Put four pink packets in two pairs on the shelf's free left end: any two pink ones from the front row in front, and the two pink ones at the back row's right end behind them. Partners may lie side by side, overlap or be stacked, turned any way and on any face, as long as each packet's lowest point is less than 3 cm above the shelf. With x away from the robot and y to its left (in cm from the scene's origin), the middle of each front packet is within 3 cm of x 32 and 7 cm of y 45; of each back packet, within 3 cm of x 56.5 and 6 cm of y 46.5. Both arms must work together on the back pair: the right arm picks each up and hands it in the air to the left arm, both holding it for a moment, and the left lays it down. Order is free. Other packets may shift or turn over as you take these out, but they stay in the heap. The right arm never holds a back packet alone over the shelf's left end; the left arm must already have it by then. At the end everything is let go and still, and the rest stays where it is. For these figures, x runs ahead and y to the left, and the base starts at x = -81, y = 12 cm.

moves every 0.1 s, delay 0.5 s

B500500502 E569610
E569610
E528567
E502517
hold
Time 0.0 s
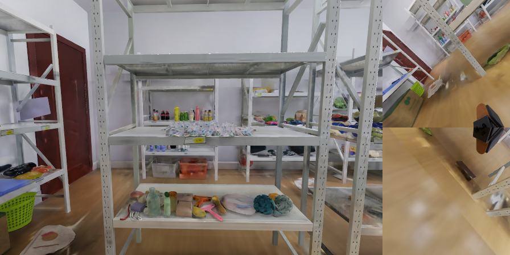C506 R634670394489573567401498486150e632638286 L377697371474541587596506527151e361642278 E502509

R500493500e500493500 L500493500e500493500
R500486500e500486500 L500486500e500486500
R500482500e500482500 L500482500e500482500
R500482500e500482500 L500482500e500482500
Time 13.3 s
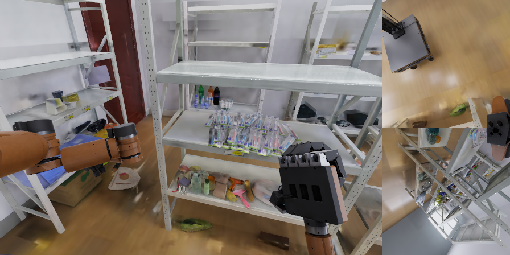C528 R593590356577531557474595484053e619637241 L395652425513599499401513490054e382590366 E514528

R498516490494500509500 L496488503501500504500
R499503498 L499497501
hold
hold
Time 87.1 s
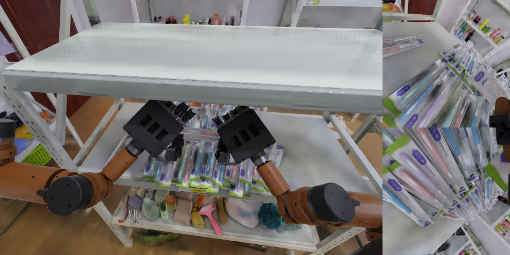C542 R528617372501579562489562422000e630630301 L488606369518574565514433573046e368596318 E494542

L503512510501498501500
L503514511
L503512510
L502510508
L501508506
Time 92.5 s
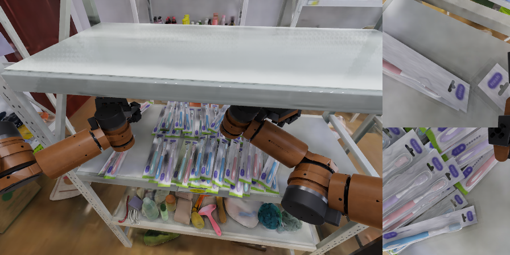C542 R587634408506599510400506505045e584610324 L414643422498599510412493548000e387597316 E494542

L500496500500500500521
L500494500500500500507
L500490500
Re504496506 L500488500
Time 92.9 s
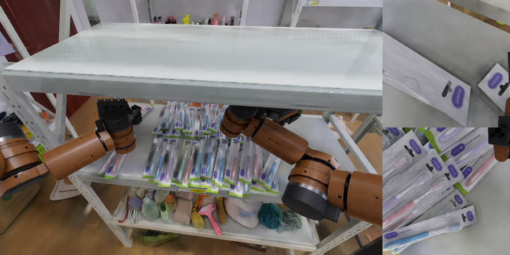C542 R587634408506599510400506506045e585608326 L414648423498599510412493547005e390597316 E494542

Re504496506 L501487498500500500514
R501498501 L502486495500500500514
L503486493500500500505
L503486493
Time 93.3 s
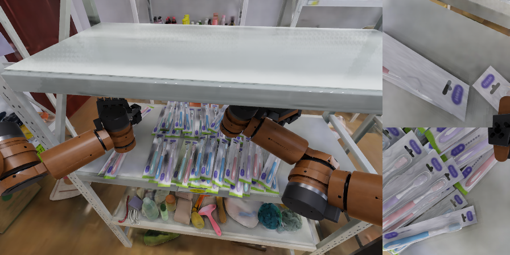C542 R587634408506599510400506506045e585608326 L414646423498599510412493547032e389597316 E494542

L502492496
L501498499
hold
hold
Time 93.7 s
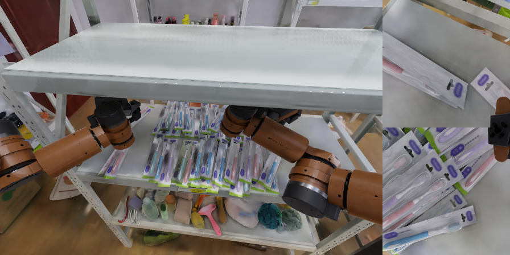C542 R587634408506599510400506506045e586608327 L415640421498599510412493547046e387597317 E494542

R502508504497500504500
R504516507493500508500
R504519506494500508500
R502520505495500506500
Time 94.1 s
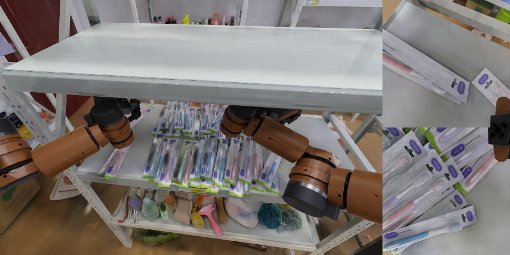C542 R587634408506599510400506506045e586607328 L415637420498599510412493547046e385596317 E494542

R501517502497500503500
R501512501
R501509500
R500507499
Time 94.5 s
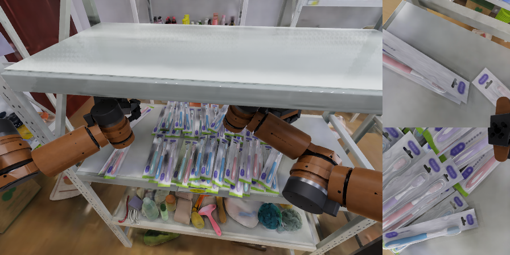C542 R588639410499600504400498506045e587607329 L416637420498599510412493547046e385596317 E494542

R500503499
hold
hold
hold
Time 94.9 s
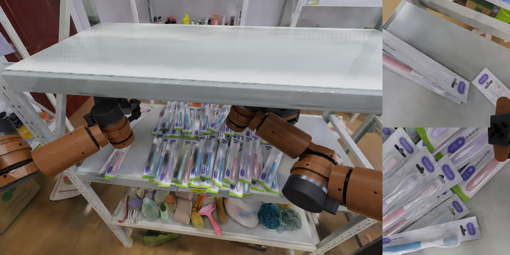C542 R588645411495600501400495506045e588608329 L415637420498599510412493547046e385596317 E494542

R502500500
R505500499
R511500498
R515500497
R516500497
R516500497
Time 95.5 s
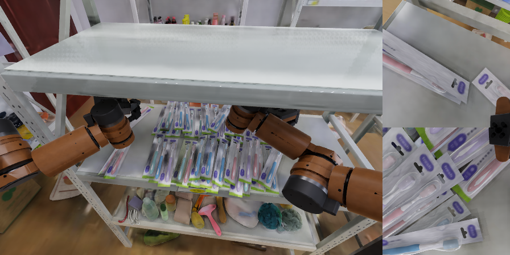C542 R588646411495600501400494506044e588608329 L415637420498599510412493547046e385596317 E494542

R516500497
R516500498
R514500498e516503502
R511500498e514502502
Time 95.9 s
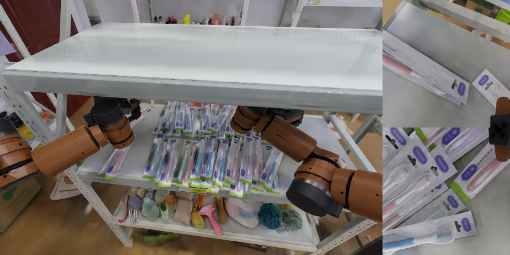C542 R593646410495600501400495506044e593611328 L415637420498599510412493547046e385596317 E494542

R506494499
R501488499
R493486492502497494500
R486487484505495489500
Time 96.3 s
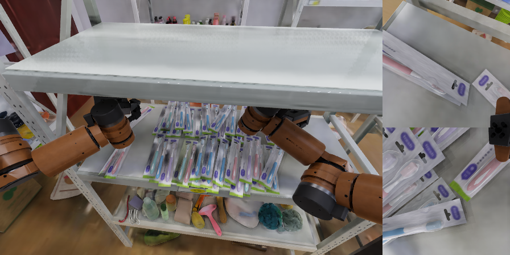C542 R599646409494600501400494506044e598614327 L415637420498599510412493547046e385596317 E494542

R484493482505495490500
R485496483504495491500
R492498491501497495500
R498500498
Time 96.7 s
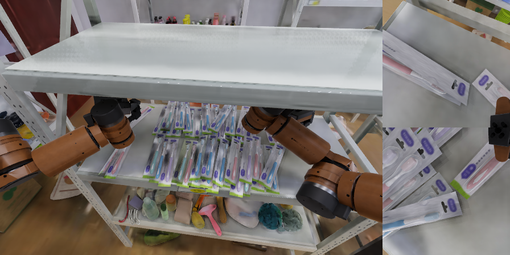C542 R601643408497600501400497505044e601615328 L415637420498599510412493547046e385596317 E494542

hold
hold
hold
R499503493502502502500
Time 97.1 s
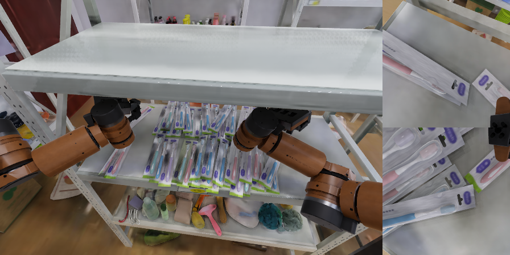C542 R596640401510599507401510499045e599618323 L415637420498599510412493547046e385596317 E494542

R499507487503505504500
R499512489502504504500
R499515493501502503500
R500513496
R500511499
R500508500
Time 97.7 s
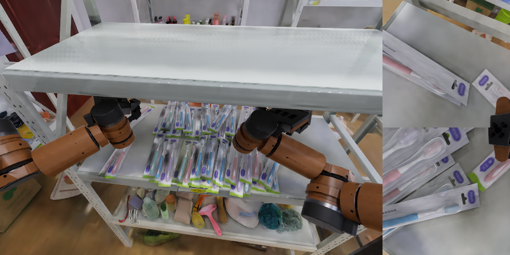C542 R595641399509599509400508501045e599618322 L415637420498599510412493547046e385596317 E494542

R500505499
R500503500
hold
hold
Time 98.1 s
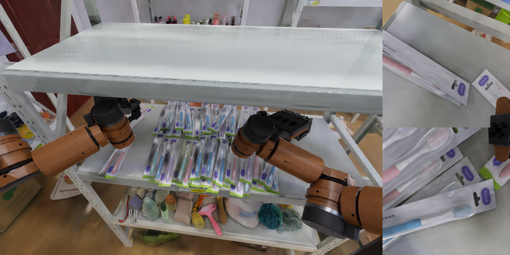C542 R595647397505599510400505504045e598620319 L415637420498599510412493547046e385596317 E494542

hold
R500500499500500500492
R501500499500500500492
R501501500500500500492
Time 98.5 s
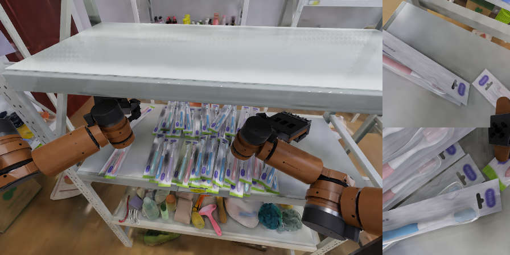C542 R595648397505599510400505504044e598620319 L415637420498599510412493547046e385596317 E494542

R501502500500500499492
R501502500500500499492
R501502500500500500493
R501503499500500500491
R501503499500500500492
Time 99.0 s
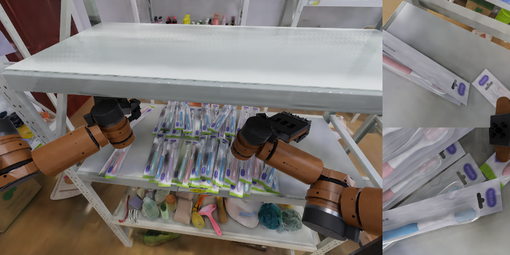C542 R595649397505599510400505504033e598620319 L415637420498599510412493547046e385596317 E494542

R501502500499500500488
R501501500499500500489
hold
hold
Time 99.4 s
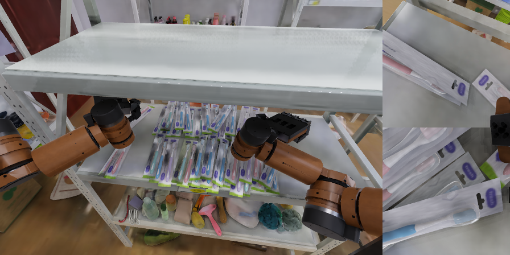C542 R595650397506599510400506504018e598620318 L415637420498599510412493547046e385596317 E494542

R502498500
R504496500
R505493501
R506492501
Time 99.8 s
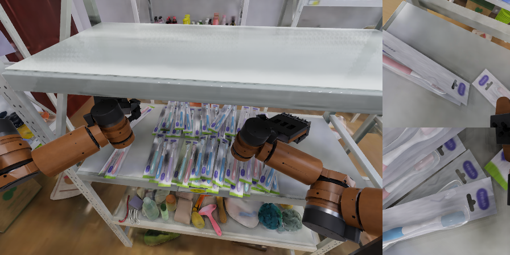C542 R596650397506599509400506504000e598620318 L415637420498599510412493547046e385596317 E494542

R505488500
R504484500
R502483501
R501483501
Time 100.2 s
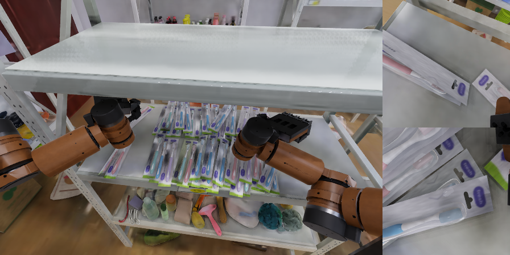C542 R597649397506599509400506504000e599620319 L415637420498599510412493547046e385596317 E494542

R500490501
R500497501
Re498502496
hold
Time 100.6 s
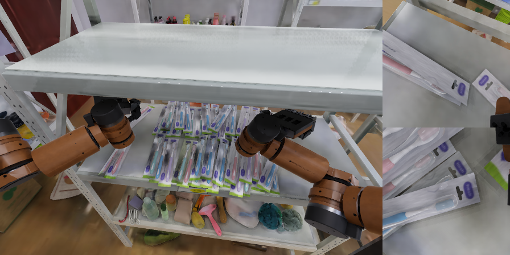C542 R598644397506599509400506504000e601620320 L415637420498599510412493547046e385596317 E494542

hold
hold
hold
hold
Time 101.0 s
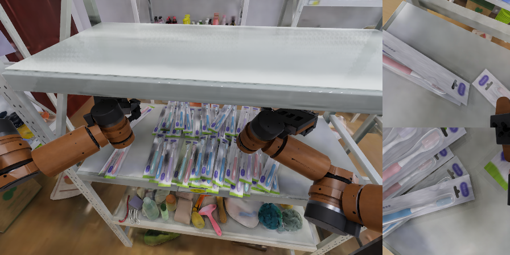C542 R599640397506599509400506504000e601619321 L415637420498599510412493547046e385596317 E494542

hold
hold
R498491498501496497500 L507495492501505502500
R497482496501492494500 L514490484502510504500
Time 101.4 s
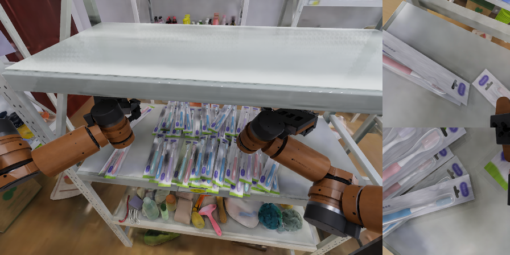C542 R599640397506599509400506504000e601620320 L415637420498599510412493547046e384597317 E494542

R493474493501487490500 L523485474504516507500
R489467491502484487500 L531480466505521509500
R480473490503482489500e513512482 L535480464506522509500
R473481489504480491500e512513479 L536480466507521508500
R465489486505479492500 L539482469509520506500
R461493486505479493500 L541483472510520504500
R459495485505479494500 L543484473510520503500
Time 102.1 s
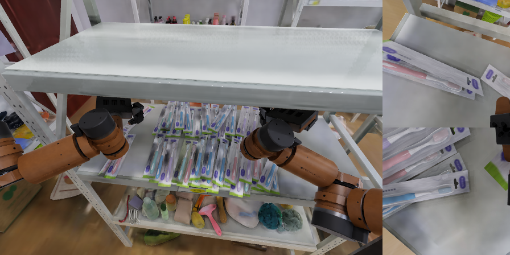C542 R596631394516598512402518489000e605622318 L424632411492598515424484563046e376599317 E494542

R458495486505478494500 L544484474511519502500
R458496486505478494500 L544484474511519502500
R459496486505479495500e516506486 L544485474511519503500e501489506
R459496486505479494500e516505485 L544484474511519503500e504487508
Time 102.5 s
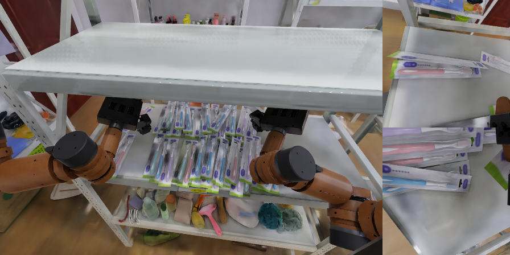C542 R583623390524594525413533462000e611627311 L440623397489595531449468580046e368599317 E494542

R459497485505479494500 L545482475511519503500
R459496486506478494500 L545484475511519502500
R459496486506478494500 L545484475511519502500
R459496486505479494500e515500496 L534487481509515502500
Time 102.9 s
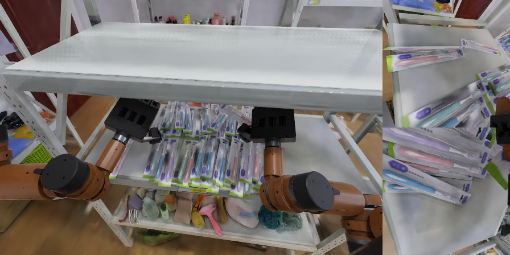C542 R564621384521589540433543439000e617628307 L460616385497588548476453585046e366599317 E494542

R459495487505479494500e514500495 L524490486507510501500
R469497490504484496500 L512495493503505501500
R479497493503489497500 L503499498
R489498497502494498500
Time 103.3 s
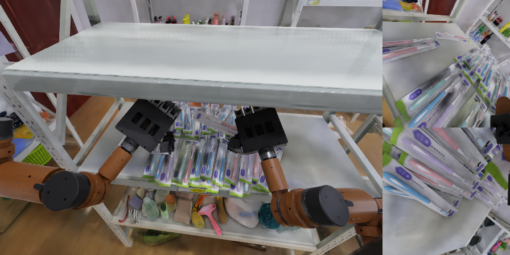C542 R545619377513583554461554426000e624629305 L480609374511579561502439579046e368595319 E494542

R498499500e501501496
Re500502494
hold
hold
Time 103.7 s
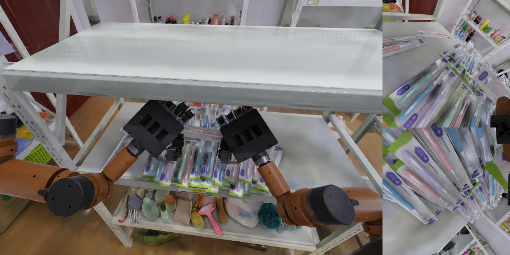C542 R530618372503579561486561422000e629628306 L488606369518574565513433573046e370593320 E494542

hold
L501504504
L501509507501499500500
L502513509
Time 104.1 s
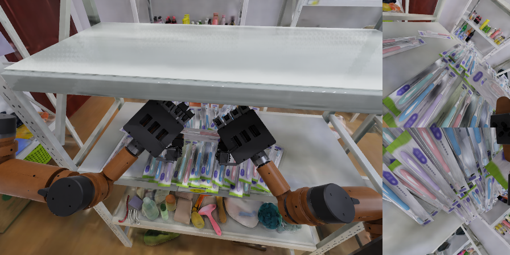C542 R528617372502578562489562422000e630628306 L488606369518574565513433573046e370593320 E494542

L503516511501499501500
L502514510
L502511508
L501508507
L500507506
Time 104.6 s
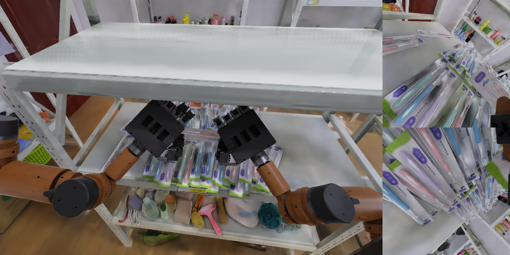C542 R528617372502578562489562422000e630628306 L489609371517573566512432573046e371595319 E494542

L500505504500500500491
L501503503500500500491
L501501502500500500492
L500501502500500500493
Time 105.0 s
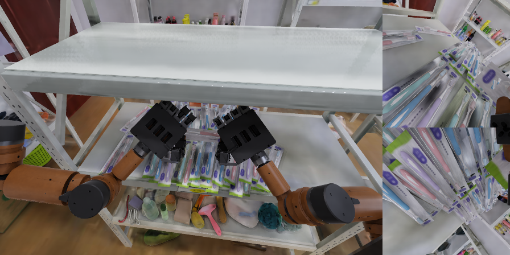C542 R528617372502578562489562422000e630628306 L490614375516573566512432572046e373597318 E494542

L500501502500500500492
L500501502500500501493
L500501502500500500480
L500501502500500500482
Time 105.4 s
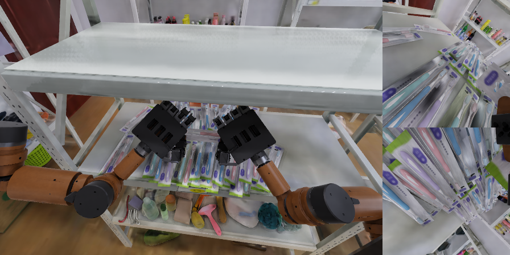C542 R528617372502578562489562422000e630628306 L490616377516573566512432572032e374598317 E494542

hold
hold
hold
hold
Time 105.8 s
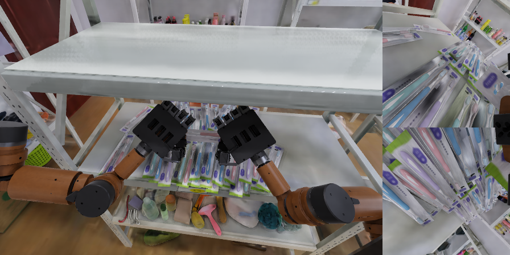C542 R528617372502578562489562422000e630628306 L490617378516573566513432572012e375598317 E494542

hold
hold
hold
hold
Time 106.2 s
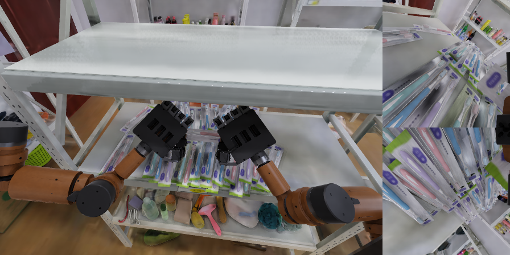C542 R528617372502578562489562422000e630628306 L490617378516573566513432572000e375598317 E494542

R500498499500500500524
R500497498500500500524
R499495496500500500523
R499493495500500500509
R500491493500500500513e498505486
R500489491500500500509e497507483
R500488489 L489501505497495499500
R499486488 L478503509495490498500
R500492494e488513440 L464506514491485497500
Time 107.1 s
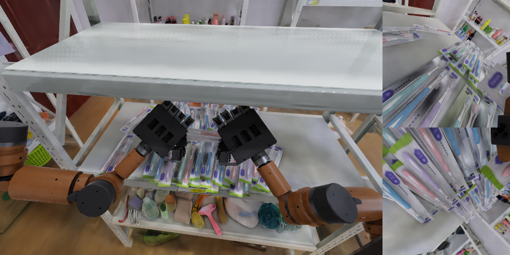C542 R528616371502578562489562423033e630628305 L490617378516573566513432572000e375598317 E494542

R503502500497501502500e495503477 L452509518488481497500
L449509519487480497500
L450508519487479497500
L450508519488479496500
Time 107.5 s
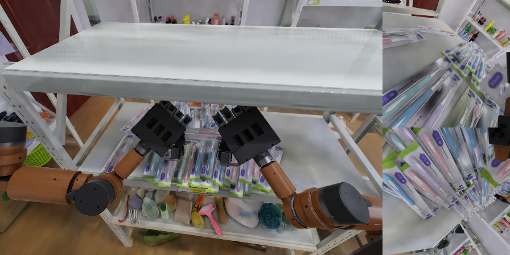C542 R527610367502577563490563423045e628631297 L486617380513575565508434574000e374598317 E494542

L451508519488480496500
L450508520487480496500
L451507521488480496500
L457510524490480496500
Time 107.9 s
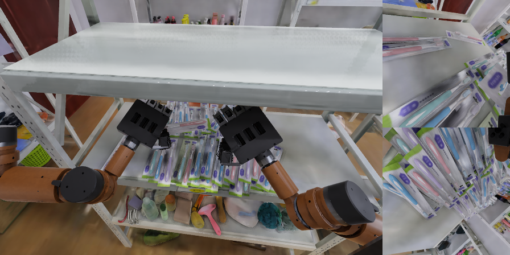C542 R528609366501578562489562422044e626634284 L466621388498585553482448583000e369599316 E494542

L463512527491481495500
L470516530492483493500
L475518534494483493500
L478520535494484493500
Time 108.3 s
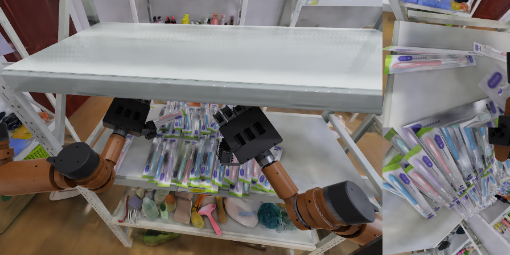C542 R528609366501578562489562422044e626634284 L444625396489594533453466582000e369599317 E494542

L481520535494484492500
L486520526496488494500
L492519515498494497500
L495519507
